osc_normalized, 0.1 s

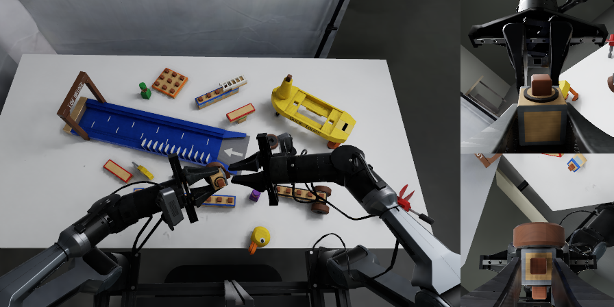R 187 -27 276, 6 93 -35, -68 -22 -70, 24. L 176 21 267, 35 -94 -4, -67 -22 -70, 32. Camera -6 2 851, 38 -2 -92, -1 -100 2

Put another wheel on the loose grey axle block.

[0.013, -0.048, -0.012, -0.036, -0.015, 0.012, 0.51, 0.004, 0.006, 0.011, -0.002, -0.012, 0.005, 1.00]
